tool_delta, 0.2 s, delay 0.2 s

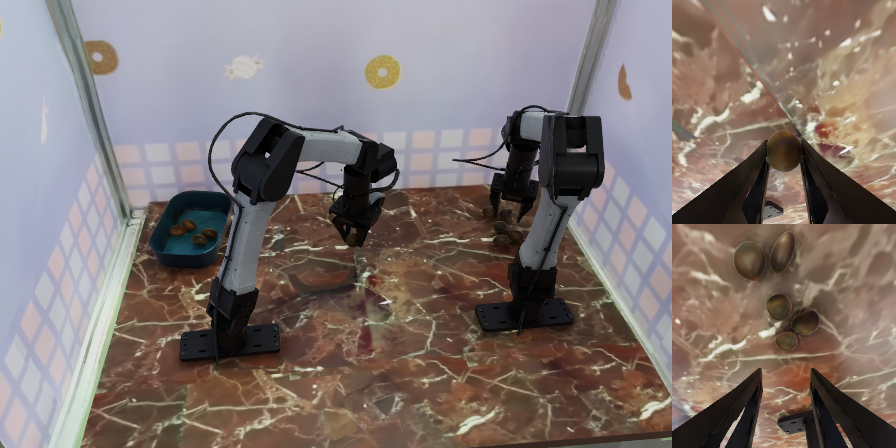R 409 849 1072, -1 100 0, 94 1 -34, 50. L 43 868 1005, -2 100 0, 88 1 -48, 35. Camera 944, 0 63 77, 100 0 0

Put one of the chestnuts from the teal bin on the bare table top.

R501499521499497506499 L494522509500499499495
